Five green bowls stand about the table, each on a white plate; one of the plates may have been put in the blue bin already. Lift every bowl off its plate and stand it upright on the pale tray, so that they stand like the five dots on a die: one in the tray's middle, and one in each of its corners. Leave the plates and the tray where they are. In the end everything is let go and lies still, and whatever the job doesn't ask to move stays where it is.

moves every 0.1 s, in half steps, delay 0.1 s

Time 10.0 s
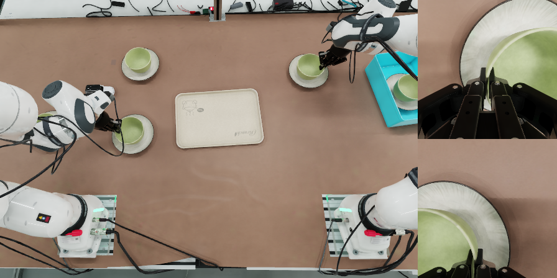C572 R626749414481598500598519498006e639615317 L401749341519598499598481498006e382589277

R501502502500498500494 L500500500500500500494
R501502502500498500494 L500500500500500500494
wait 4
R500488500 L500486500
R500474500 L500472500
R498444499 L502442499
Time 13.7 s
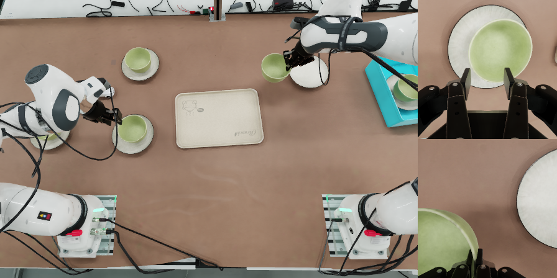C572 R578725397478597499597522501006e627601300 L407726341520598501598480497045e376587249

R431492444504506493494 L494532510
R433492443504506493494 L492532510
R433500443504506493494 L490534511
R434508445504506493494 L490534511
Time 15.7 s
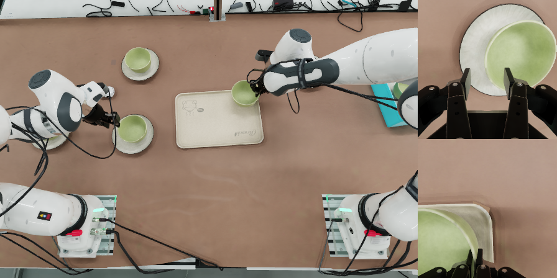C572 R550747380479598499598521499006e616608305 L401734342519598500598481497045e377587259

R504520501 L500524515
R503512503503502495494 L502522514
R502508506505502497494 L502520514
R502504506505502497494 L502518514
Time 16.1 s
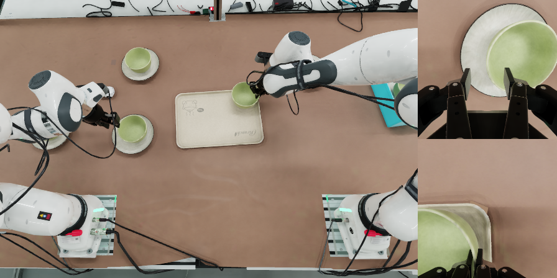C572 R551749380480598499598520499006e615609306 L401735342519598500598481497045e378587261

R502504506505502497494 L504518514
R503506503 L503518512
R502506501 L503516510
R502506499 L504510507
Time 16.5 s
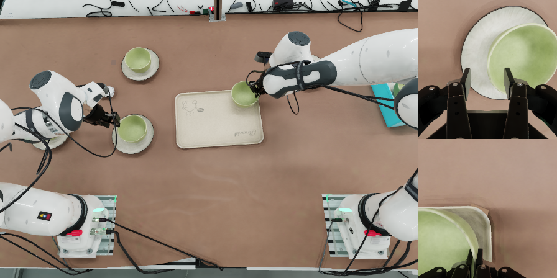C572 R550749381480598501598520499006e615609306 L401736343519598500598481497045e378587263

R503504497 L503504503
R504500499
R504498499 L501496498
R504498499 L501494496
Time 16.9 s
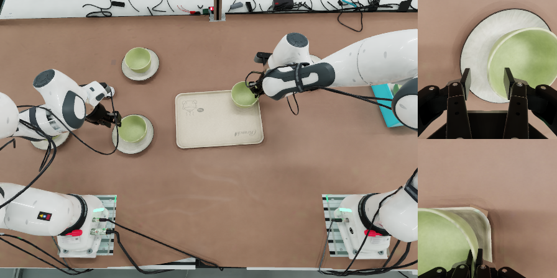C572 R550750381481598501598519498006e614609307 L401738344519598499598481498045e379587266

R503498497 L499494496
R501498498 L499494496
R501498498 L499494496
R501498498 L499494496
R501496498 L499494496
R501496498 L499494496
R501496498 L499494496
R501496498 L499496496
R501496498 L498496494
R501496498 L498498492
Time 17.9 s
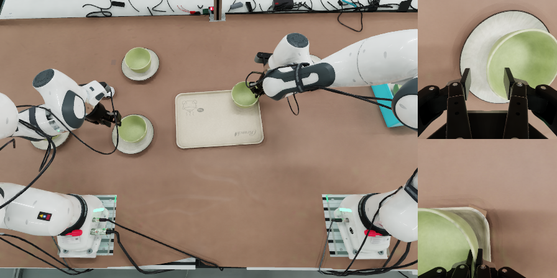C572 R551750381481598501598519498006e614609307 L401738345519598500598481498045e379587266

R501496498 L498500492
R501496498 L498500494
hold
hold
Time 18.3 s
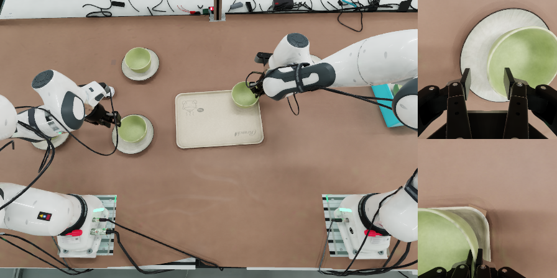C572 R551750381481598501598519498006e614609306 L401737344519598500598481498045e378587265

hold
hold
hold
hold
R498500501498500501539
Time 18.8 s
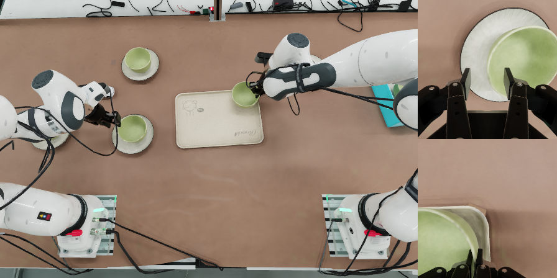C572 R551749380481598502598519498006e615609306 L401737344519598500598481498045e378587265

R498500501498500501539
R501486502498500501539 L502504499
R504472501498500501527 L502506499
R512446499498500499513 L502508499
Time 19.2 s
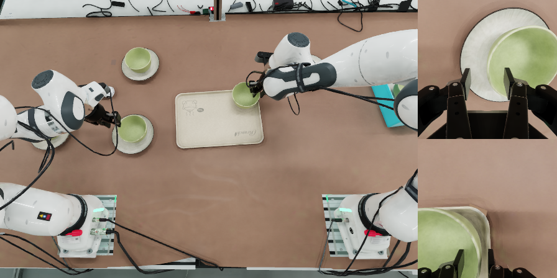C572 R551748381481598502598519498038e615608305 L401737344519598500598481498045e378587265

R517426495 L502510499
R518434489 L502510499
R524426487496502499500 L504512501
R527424484496506499500 L504512501
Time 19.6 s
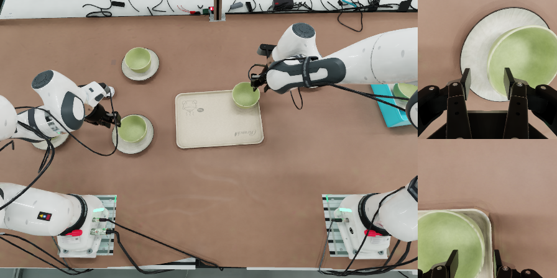C572 R552738382481598503598519499045e617604301 L401737343519598500598481498045e378587265

R529418484494510500500 L504514501
R523440484494508500500 L504514501
R538448481494508500500 L502516501
R555458481494510502500 L503516503
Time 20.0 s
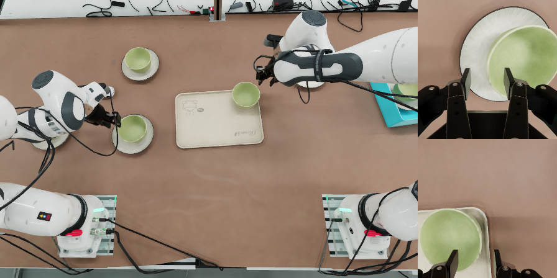C572 R556727383482598504598519495045e621599294 L401738343520598500598480498045e378587265

R573460480494512502500 L503518503
R557470482494510502500 L503518503
R563476481493510504500 L503520503
R569484479493510504500 L503520503
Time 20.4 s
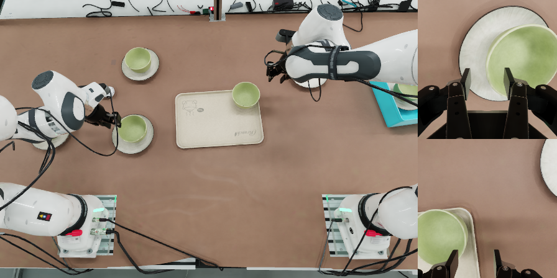C572 R565721382483598506598517491045e625595289 L401738343520598500598480498045e378587265

R581490478493510504500 L502522506
R563494481493506504500 L502522506
R566494482493506506500 L502522506
R568494482496506507500 L502524506
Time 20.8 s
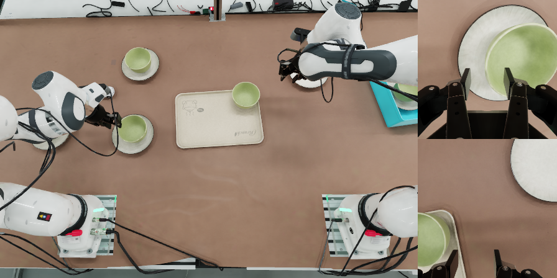C572 R577719381484599506597516484045e628593284 L402738343520598500598480498045e378587265

R580496483496508507500 L500526506
R562496483496506507500 L500524506
R564496485496506507500 L500520506
R567496486498506507500 L500518508
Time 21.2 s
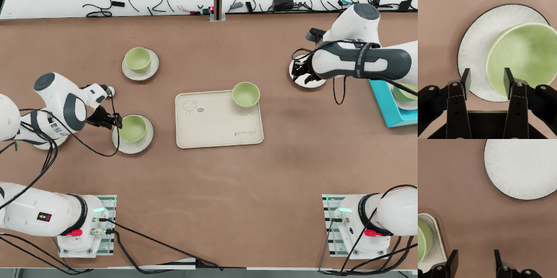C572 R589719380485599506596516479045e631591281 L402739342520598499598480498045e379587266

R577498487498506507500 L503516510
R559498488498504507500 L503516510
R561496490498506507500 L502516508
R564496491498506509500 L502514508
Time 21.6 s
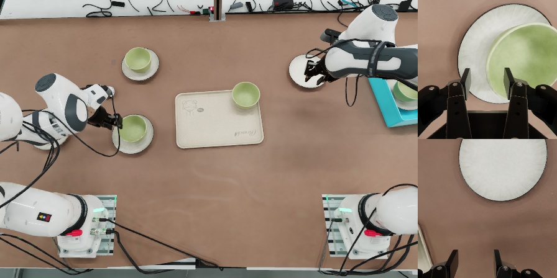C572 R601719379485599506595516475045e634590278 L402740342520598500598480498045e379587267

R576496490498508509500 L502512508
R558496493498504509500 L503510510
R562496492500506508500 L503510510
R564494491500506508500 L503510510
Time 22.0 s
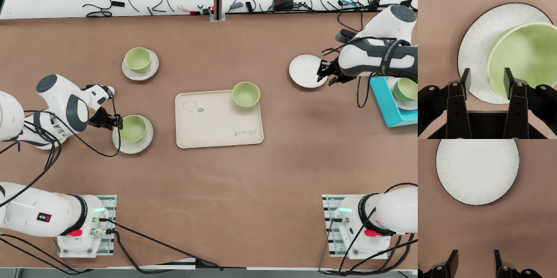C572 R612719378486599507594516470045e636589275 L402741342520598500598480498045e380588269

R574494490500508508500 L503512510
R558494493500506508500 L505510509
R560494492500506508500 L504510507
R562494494500506508500 L504508507
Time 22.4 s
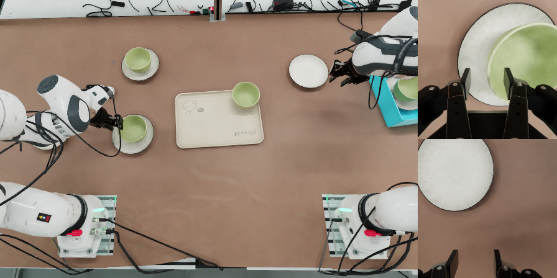C572 R624719377486599508592516465045e638589273 L402742342519598500598481498045e380588270

R573496493500506508500 L504506507
R556496493500504508500 L504504507
R561496494498506509500 L504504507
R562494494498506509500 L504504507
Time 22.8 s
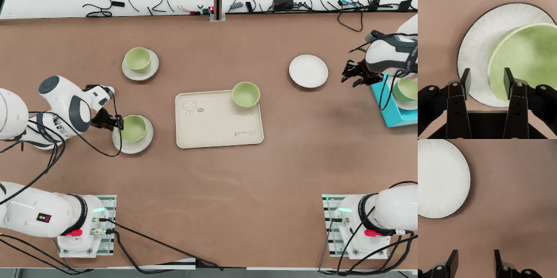C572 R636719377487599509591516461045e640589272 L402743342519598500598481498045e380588271

R575494492498508509500 L504506507
R557494495500504508500 L504506507
R561492494500504508500 L503506505500498500500
R563492495500504508500 L503506503
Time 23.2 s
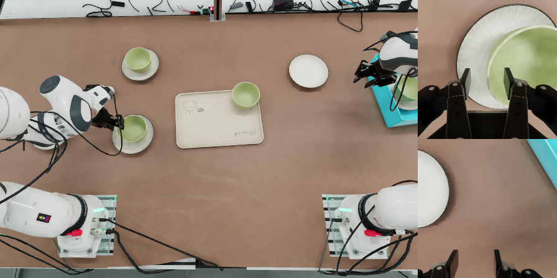C572 R647720376487599509589516456045e641589272 L402744343519598500598481498045e381588272

R573492495500506508500 L502506501
R557492497498504509500 L502504501
R560492500498506509500
R565492503500506508500 L502504501
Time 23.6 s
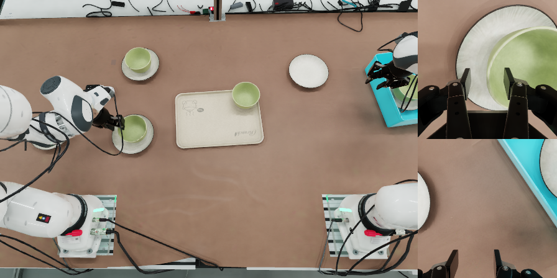C572 R659720374487599510586516452045e643589272 L402744343519598500598481499045e381588273

R578492506500506508500 L502504501
R562494508500504508500 L502504501
R565496510500504508500 L502504501
R570500512500506508500 L502504501
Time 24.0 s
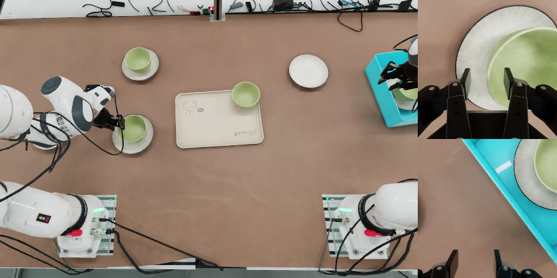C572 R670719372488599511584516448045e645589271 L402745343519598500598481499045e381589274

R580502514498506509500 L502504501
R564506516498504509500 L502504499
R571508518498504507500 L502504499
R576510519498506507500 L502504499
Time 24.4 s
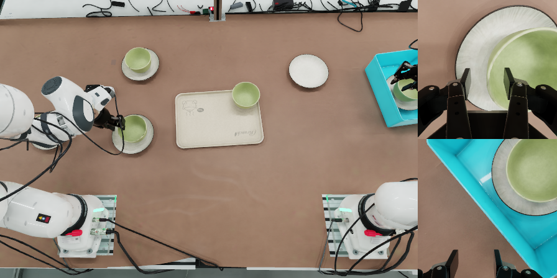C572 R681717371488599512581517444045e646589272 L403745343519598500598481499045e382589274

R586510518498506507500 L504506499
R569510519500504508500 L504504501
R574510520500504508500 L504504501
R577510519500506508500 L502504501
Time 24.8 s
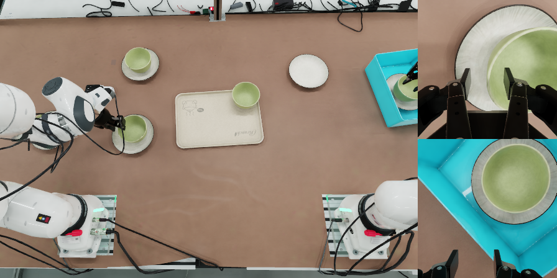C572 R692718371489599512579516440045e649590275 L403746343519598500598481499045e382589275

R588510518500506508500 L502504499
R572510520500504508500 L502504499
R576514521500504506500 L504504499
R579516522500506506500 L504504499
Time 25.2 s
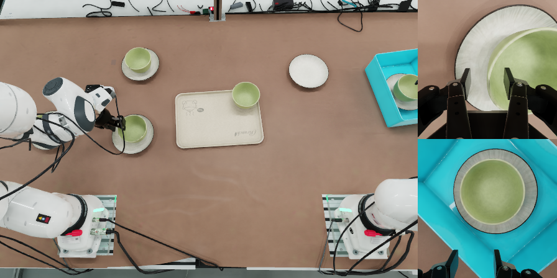C572 R703717370489599513575517436045e651591278 L403747343519598500598481499045e382589276

R589518522500506506500 L504506501
R572518520500504506500 L504504501
R574530521500504508500 L504504501
R575542525500504508500 L504504499
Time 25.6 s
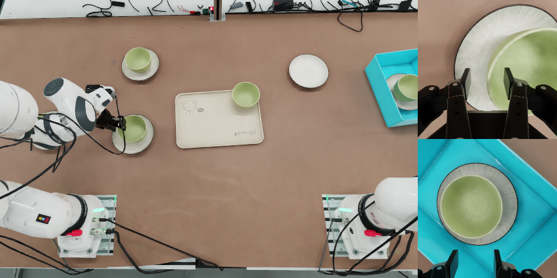C572 R715718369490599513572516432045e654593283 L403747343519598500598481499045e382589277

R578548527502504506500 L504504499
R567544525502502506500 L504504499
R547550527 L502504499
R527552530502500506500 L502504499
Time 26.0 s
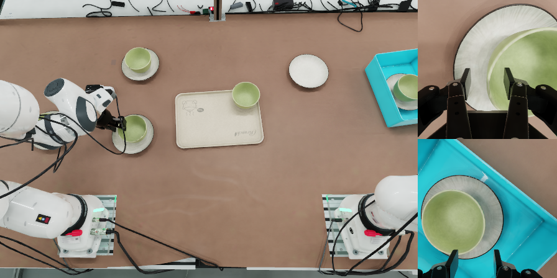C572 R724723369490599513569517429045e658596288 L403748343519598500598481499045e383589277

R515552531 L502502501
R511548532 L504502501
R511544532 L504502501
R511538532504496501500 L504502499
